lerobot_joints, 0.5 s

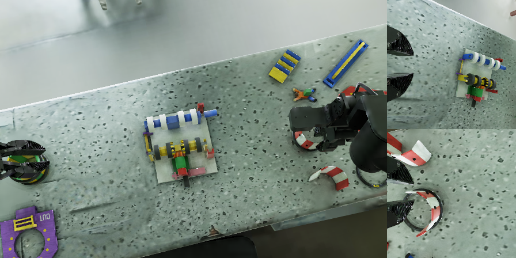R joints -44 -83 54 -127 3 48 77, 358 -391 105, 0 -1 -100, 99 -11 0, 24. L joints -101 90 -97 -119 43 34 -61, 401 301 212, 14 -56 -82, -97 -25 0, 26. Camera 148 -13 1018, 31 -5 -95, -17 -99 0
{"right_j1.pos": -44.5, "right_j2.pos": -83.1, "right_j3.pos": 54.3, "right_j4.pos": -126.6, "right_j5.pos": 2.9, "right_j6.pos": 48.4, "right_j7.pos": 76.8, "right_grip.pos": 23, "left_j1.pos": -101.0, "left_j2.pos": 89.8, "left_j3.pos": -97.0, "left_j4.pos": -118.6, "left_j5.pos": 43.3, "left_j6.pos": 33.7, "left_j7.pos": -61.0, "left_grip.pos": 25}

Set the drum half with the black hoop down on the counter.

{"right_j1.pos": -43.0, "right_j2.pos": -81.4, "right_j3.pos": 55.6, "right_j4.pos": -124.9, "right_j5.pos": 3.4, "right_j6.pos": 48.6, "right_j7.pos": 74.7, "right_grip.pos": 24, "left_j1.pos": -101.0, "left_j2.pos": 89.8, "left_j3.pos": -97.0, "left_j4.pos": -118.6, "left_j5.pos": 43.3, "left_j6.pos": 33.7, "left_j7.pos": -61.0, "left_grip.pos": 26}
